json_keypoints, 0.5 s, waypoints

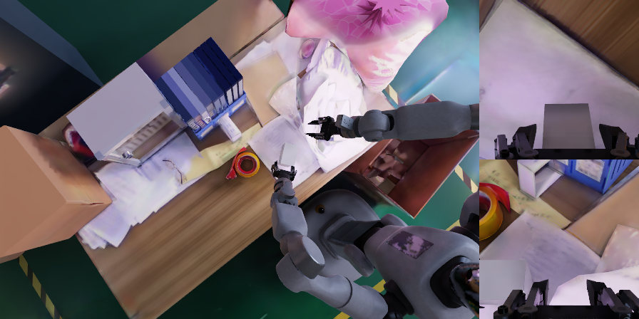R 576 -51 194, 45 34 -82, 61 -79 0, 39. L 521 90 29, 36 -44 -83, 79 62 1, 67. Camera 563 300 1390, 7 -4 -100, -62 -79 -1
{"right": {"points": [522.2, -92.0, 293.3, 557.9, -27.2, 194.2, 594.2, -74.1, 194.4]}, "left": {"points": [478.4, 142.4, 128.5, 555.4, 116.9, 29.9, 486.7, 63.1, 28.8]}}

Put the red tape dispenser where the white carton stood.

{"right": {"points": [522.3, -95.2, 293.7, 559.0, -30.6, 195.1, 594.7, -76.9, 195.3]}, "left": {"points": [476.8, 141.3, 128.0, 554.2, 116.1, 29.4, 484.6, 61.5, 28.4]}}
